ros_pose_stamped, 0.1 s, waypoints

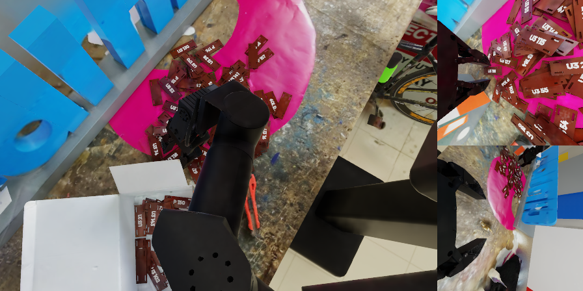R 265 -441 181, 76 31 -58, 38 -92 1, 103. L 464 267 36, 17 39 -90, -94 34 -4, 40. Camera 305 315 753, 10 -18 -98, -85 -53 1
right_pose: {position: {x: 0.2646, y: -0.4407, z: 0.1806}, orientation: {x: -0.870, y: -0.174, z: -0.453, w: 0.087}}
right_gripper: {position: 0.1030}
left_pose: {position: {x: 0.4642, y: 0.2669, z: 0.0360}, orientation: {x: -0.565, y: 0.796, z: 0.112, w: 0.189}}
left_gripper: {position: 0.0401}

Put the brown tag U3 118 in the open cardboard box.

left_pose: {position: {x: 0.4638, y: 0.2668, z: 0.0305}, orientation: {x: -0.562, y: 0.797, z: 0.114, w: 0.189}}
left_gripper: {position: 0.0385}
